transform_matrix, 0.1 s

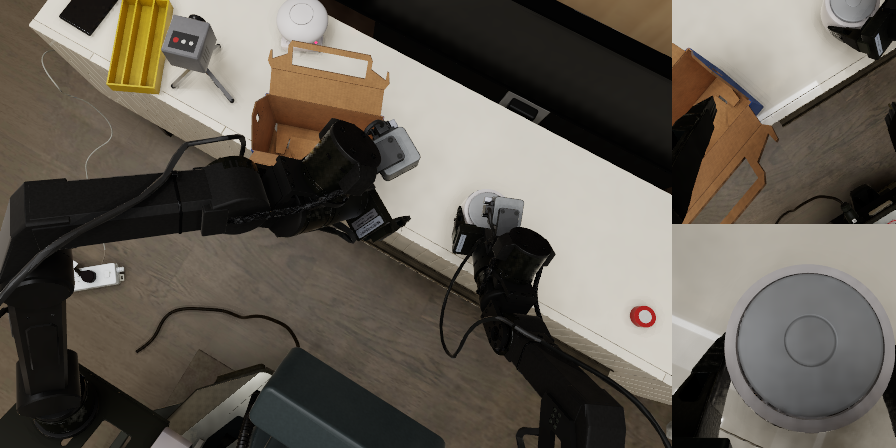R 546 -92 49, 72 29 -62, 37 -93 0, 81. L 450 71 248, 57 -35 -74, -52 -86 0, 100. Camera 277 43 869, 15 9 -98, 51 -86 0
right matrix: 0.578 0.375 0.725 0.546 0.237 -0.927 0.290 -0.092 0.781 0.004 -0.625 0.049; gripper: 0.081
left matrix: 0.634 -0.518 0.574 0.450 -0.382 -0.855 -0.350 0.071 0.673 0.003 -0.740 0.248; gripper: 0.100

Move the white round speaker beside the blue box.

right matrix: 0.554 0.415 0.722 0.527 0.249 -0.910 0.332 -0.056 0.794 -0.005 -0.607 0.057; gripper: 0.066
left matrix: 0.634 -0.518 0.573 0.450 -0.383 -0.855 -0.349 0.071 0.672 0.002 -0.741 0.247; gripper: 0.101
